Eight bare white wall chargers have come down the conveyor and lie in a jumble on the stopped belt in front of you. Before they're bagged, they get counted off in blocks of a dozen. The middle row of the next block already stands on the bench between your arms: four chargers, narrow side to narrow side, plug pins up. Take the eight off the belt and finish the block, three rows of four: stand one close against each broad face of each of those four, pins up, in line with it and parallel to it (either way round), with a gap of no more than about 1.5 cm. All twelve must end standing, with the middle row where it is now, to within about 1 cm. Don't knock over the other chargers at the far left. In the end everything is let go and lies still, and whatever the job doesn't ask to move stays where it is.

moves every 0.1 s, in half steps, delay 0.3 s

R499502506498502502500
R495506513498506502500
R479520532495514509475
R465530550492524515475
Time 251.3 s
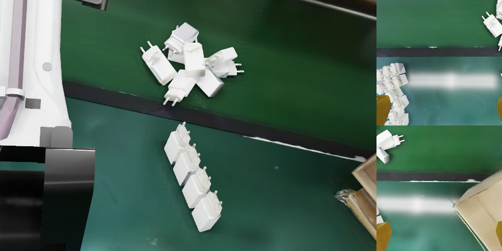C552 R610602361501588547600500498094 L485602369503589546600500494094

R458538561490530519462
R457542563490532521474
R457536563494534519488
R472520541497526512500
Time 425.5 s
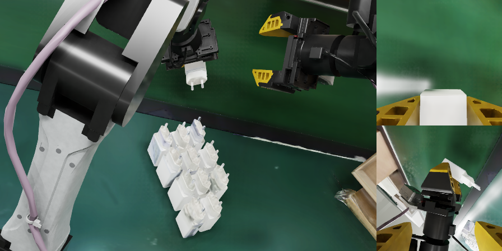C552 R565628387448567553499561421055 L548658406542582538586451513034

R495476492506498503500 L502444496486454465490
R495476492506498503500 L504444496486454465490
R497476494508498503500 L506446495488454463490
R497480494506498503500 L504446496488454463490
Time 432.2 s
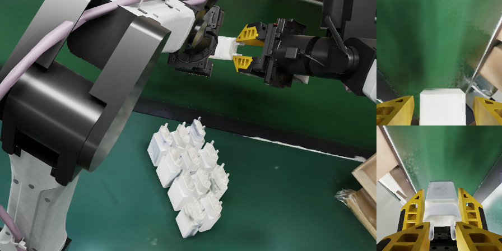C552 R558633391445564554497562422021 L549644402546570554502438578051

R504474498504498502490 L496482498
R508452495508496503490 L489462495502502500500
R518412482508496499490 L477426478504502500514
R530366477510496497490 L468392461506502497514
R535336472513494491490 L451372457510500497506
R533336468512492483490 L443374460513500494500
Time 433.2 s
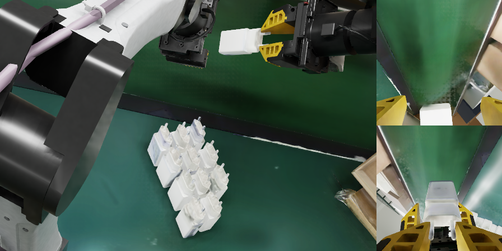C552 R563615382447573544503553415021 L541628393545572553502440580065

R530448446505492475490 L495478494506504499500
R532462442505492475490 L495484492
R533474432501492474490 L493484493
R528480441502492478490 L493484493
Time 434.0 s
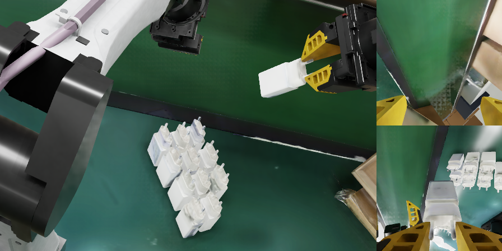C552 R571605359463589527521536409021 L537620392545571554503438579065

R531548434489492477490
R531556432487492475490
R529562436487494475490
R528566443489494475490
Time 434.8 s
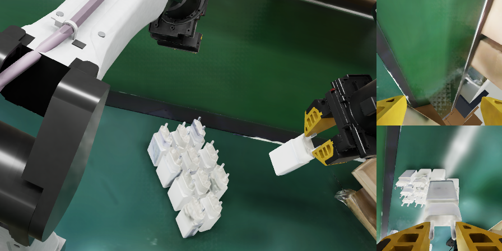C552 R578621340481598511534517408021 L537619391546570555503437578065

R505556487492502481490
R503548494494504485490
R500542500496504486490
R498542500497504488490
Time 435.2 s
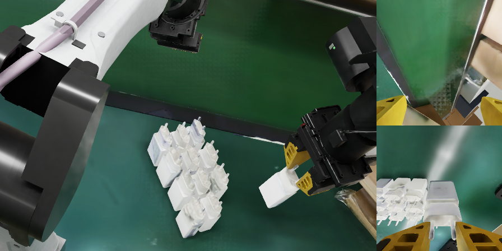C552 R577633335490599503541507409021 L537619391546570555503437578065

R500538500497504488490
R502530498499504490490
R502526498499504490490
R504522498499504492490
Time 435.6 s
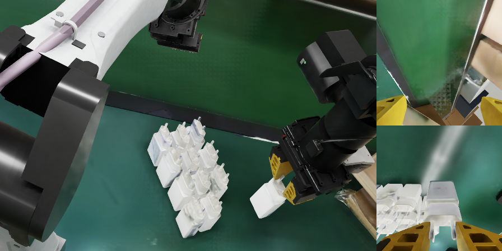C552 R575640335495600501541503409021 L537619391546570555503437578065

R504518500499504492490
R504518500499502492490
R502518500499502494490
R502520500499502494490
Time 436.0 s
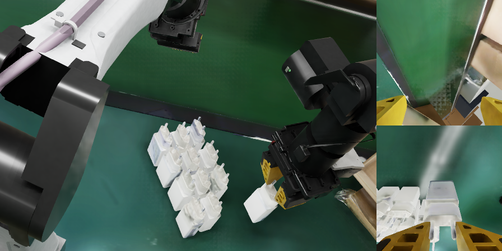C552 R574644335497600500541501409021 L537619391546570555503437578065

R506514499499502494490
R508508497499502494490
R508506497501502494490
R508506499501502494490
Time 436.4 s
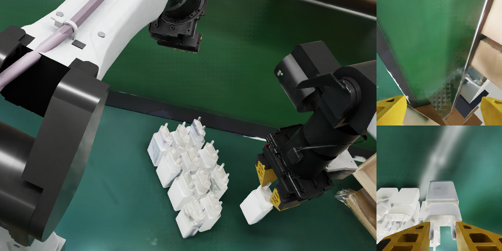C552 R573646335497600499541500409021 L537619391546570555503437578065

R508504499501502494490
R508504499
R506504499
R504502500
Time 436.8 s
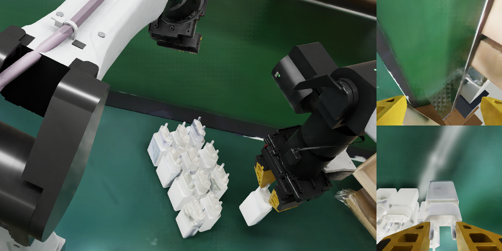C552 R573646335498600499541500409021 L537619391546570555503438578065

hold
hold
hold
hold
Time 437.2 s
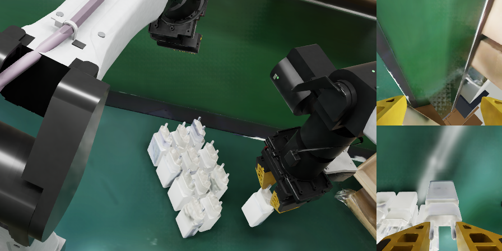C552 R574647335500600499540499408021 L537619391546570554503438578065

hold
R488504501
R476508503502500500490
R466518504
R466526502502504498490
R476522501500506496490
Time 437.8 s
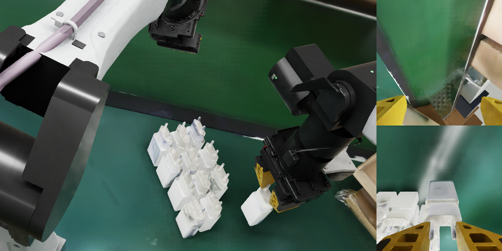C552 R573647335500600501541501409021 L537619391546570554503438578065

R482518498500506496490
R484516502500506498490
R484516502
R490514501
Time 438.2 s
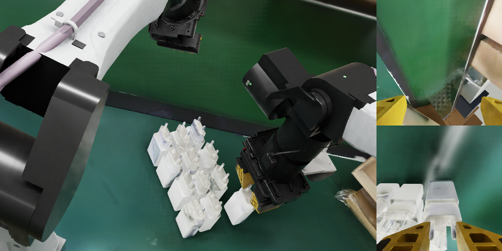C552 R567650336500600502541502409021 L537619391546570554503438578065

R490512501
R490512499
R490510499
R494512499
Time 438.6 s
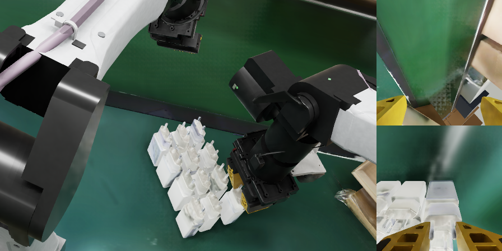C552 R564652336500600503540502408021 L537619391546570554503438578065

R496514500
R500512500
R502508498
R502504500
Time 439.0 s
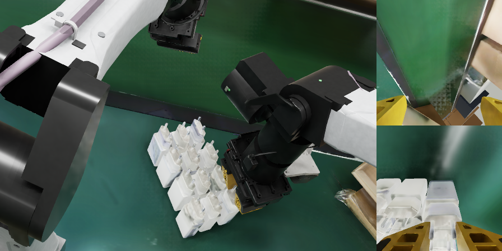C552 R563654336500600503540503408021 L537619391546570554503438578065

hold
hold
hold
hold
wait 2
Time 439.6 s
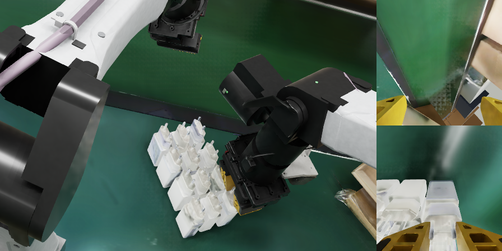C552 R563655336501600502539502408021 L537619391546570554503438578065

hold
R500504500
R500510500
R500510500498500498514
R502506498498500498506
R502504498
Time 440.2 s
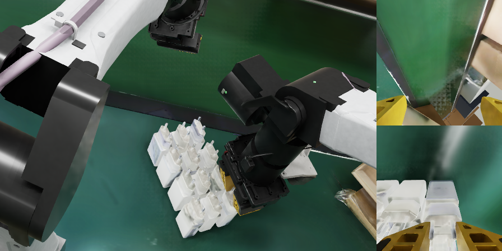C552 R563655337501600502539502408021 L537619391546570554503438578065

hold
hold
hold
hold
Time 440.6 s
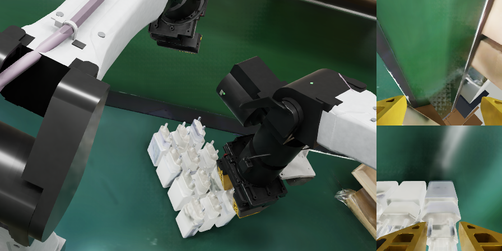C552 R563656337501600502539501408027 L537619391546570554503438578065

R498478502502500502500
R496456504504500504500
R495414507504500504539
R493378513507500505539
R507366523509500507518
R523370530509500507500
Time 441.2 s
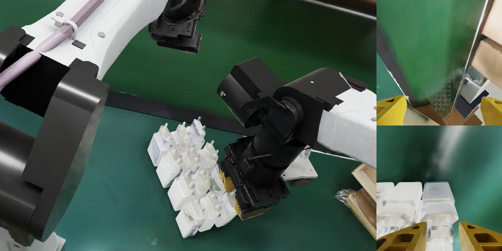C552 R564654335503600499539498408037 L537619391546570554503438578065

R529394529509498505500
R525416529509496507500
R514450519507494505500
R506472513504494504500
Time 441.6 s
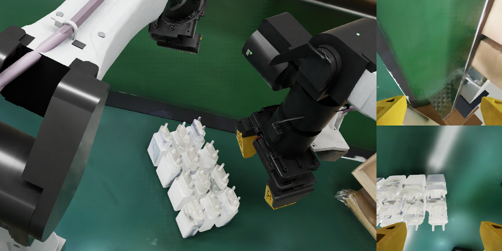C552 R566635337504600499538498407065 L537619391546570554503438578065

R501482506
R501484506
R501482506
R501482506
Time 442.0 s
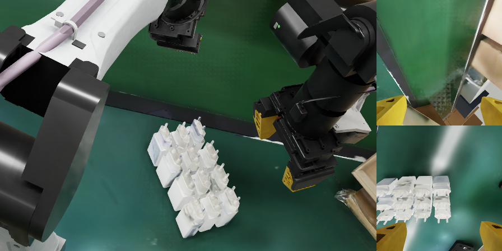C552 R568629339502600501538500408065 L537619391546570554503438578065

R500488504
R500494502
hold
hold
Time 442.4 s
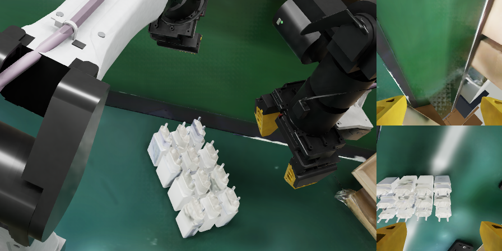C552 R569628340502600502539501408065 L537619391546570554503438578065

hold
hold
hold
hold
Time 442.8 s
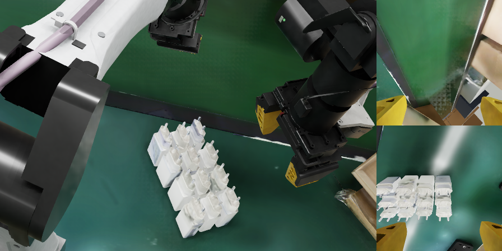C552 R569627340502600502540501408065 L537619391546570554503438578065

hold
hold
hold
hold
